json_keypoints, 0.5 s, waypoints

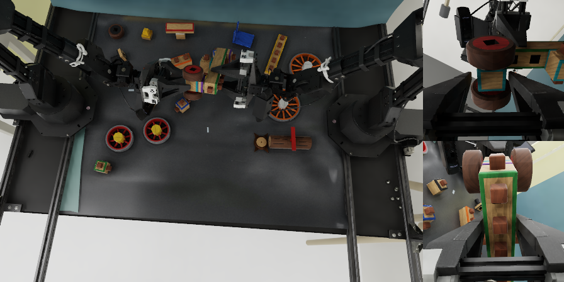R 50 -5 181, 9 100 -4, 48 -1 88, 31. L 19 63 200, -6 -100 6, 87 -8 -49, 42. Camera -307 -14 811, 27 1 -96, 7 -100 1
{"right": {"points": [39.2, -124.8, 186.1, 37.4, -5.2, 158.7, 61.8, -5.4, 203.6]}, "left": {"points": [26.1, 182.5, 192.9, 45.5, 60.3, 184.4, -8.2, 65.4, 215.0]}}

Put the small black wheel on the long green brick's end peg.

{"right": {"points": [39.2, -124.0, 186.2, 44.8, -4.5, 172.6, 54.4, -4.7, 190.2]}, "left": {"points": [28.6, 221.9, 190.5, 49.6, 99.8, 181.2, -6.3, 104.8, 213.0]}}
